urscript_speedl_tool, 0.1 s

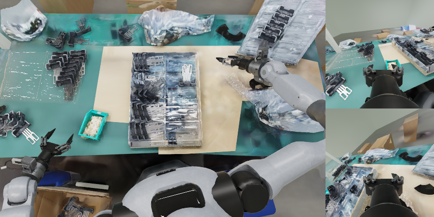R 318 1008 594, -53 60 60, 84 41 35, 89. L -458 987 189, 20 52 83, 96 4 -26, 89. Camera 1148, 0 96 29, 100 0 0

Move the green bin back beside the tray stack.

speedl(in_tool([0.000, 0.000, 0.000, 0.00, 0.00, 0.00]), a=5) # right
rq_move(1) # right
speedl(in_tool([0.004, -0.004, -0.001, 0.00, 0.00, 0.00]), a=5) # left
rq_move(0) # left
